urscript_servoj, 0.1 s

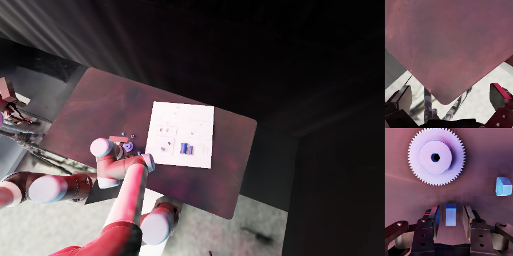R joints -148 -88 140 -142 -90 20, 231 50 31, -1 0 -100, 20 -98 0, 27. L joints -169 -117 116 -90 -90 53, 271 440 298, 0 0 -100, -67 -75 0, 85. Camera 216 -334 976, 29 9 -95, 30 -96 0
servoj([-2.5888, -1.5403, 2.4464, -2.4732, -1.5674, 0.3470]) # right
rq_move(173) # right
servoj([-2.9489, -2.0378, 2.0301, -1.5664, -1.5693, 0.9222]) # left
rq_move(0) # left

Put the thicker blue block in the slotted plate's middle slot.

servoj([-2.5874, -1.5457, 2.4508, -2.4809, -1.5695, 0.3485]) # right
rq_move(254) # right
